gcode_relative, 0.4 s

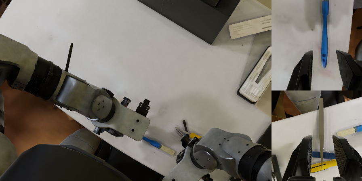R 150 -112 56, -25 6 -96, 24 97 0, 26. L 159 41 51, 2 -40 -91, -100 -6 1, 32. Camera 111 -10 845, 16 9 -98, 50 -86 0

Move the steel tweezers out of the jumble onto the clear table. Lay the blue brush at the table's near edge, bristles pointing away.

T1 G91 G1 X0.0 Y0.0 Z0.0 A0.0 B0.0 C0.0 S26.2
T2 G91 G1 X-0.3 Y-1.3 Z-9.9 A0.0 B0.0 C0.0 S30.6
